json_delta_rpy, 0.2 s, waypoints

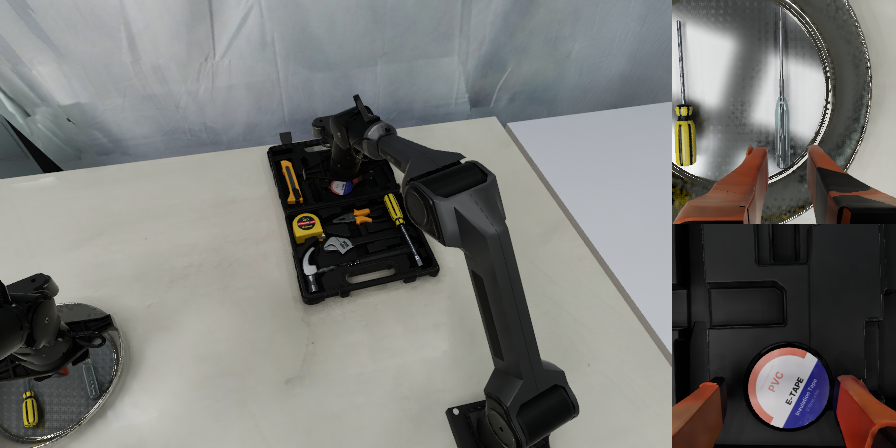R 534 -173 47, 32 1 -95, 5 -100 0, 63. L 221 306 82, 15 6 -99, 32 -95 -1, 25. Camera -92 -15 717, 60 -15 -78, -21 -98 2

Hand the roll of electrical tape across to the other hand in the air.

{"right": {"position": {"x": 3.3, "y": -4.1, "z": -7.4}, "rotation": {"roll": 0.1, "pitch": -0.5, "yaw": -0.3}, "grip": 0.64}, "left": {"position": {"x": 1.8, "y": 0.5, "z": 30.4}, "rotation": {"roll": -0.2, "pitch": -0.1, "yaw": 0.4}}}
